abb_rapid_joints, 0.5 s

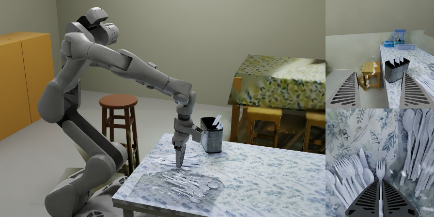R joints 38 -25 -123 -59 167 -49 -49, 515 -161 18, -8 0 -100, -8 -100 0, 6. L joints 127 -3 -8 -164 -5 16 -6, 350 250 241, 95 -2 -32, -2 -100 1, 119. Camera 980 -1667 873, -32 88 -34, 94 34 0
T_ROB_R: MoveAbsJ [38.4,-24.9,-122.9,-59.4,167.3,-48.8,-49.4], vmax, fine, tool0;
T_ROB_R: g_MoveTo 6.2;
T_ROB_L: MoveAbsJ [127.0,-3.1,-7.7,-164.1,-5.1,16.2,-6.5], vmax, fine, tool0;
T_ROB_L: g_MoveTo 118.9;

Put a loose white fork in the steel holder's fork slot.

T_ROB_R: MoveAbsJ [46.7,-34.0,-122.6,-75.5,162.3,-43.8,-48.3], vmax, fine, tool0;
T_ROB_R: g_MoveTo 2.2;
